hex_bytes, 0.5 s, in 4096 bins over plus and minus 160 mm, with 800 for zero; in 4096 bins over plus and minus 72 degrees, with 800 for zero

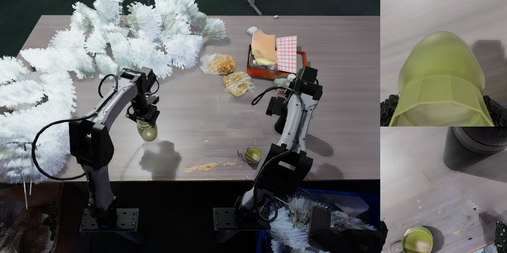R 362 697 499, 18 93 32, 92 -4 -40, 93. L -177 767 514, 0 100 0, 94 0 -33, 71. Camera 912, 1 84 54, 100 -1 0

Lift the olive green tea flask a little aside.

3E65B2B0186669078E0007FF7F08DA8038007F1ACC
